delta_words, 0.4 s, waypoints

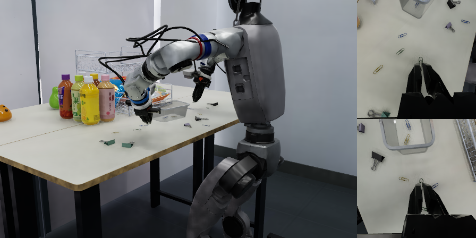R 67 302 1476, -36 90 -24, -56 0 83, 6. L -95 306 1154, 16 79 59, 97 -2 -24, 6. Camera 351, 0 25 97, 100 0 0

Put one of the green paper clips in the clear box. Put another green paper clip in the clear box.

R left 1 up 3 near 4 tipnear 1 close 6 L up 6 away 5 tipaway 1 close 6
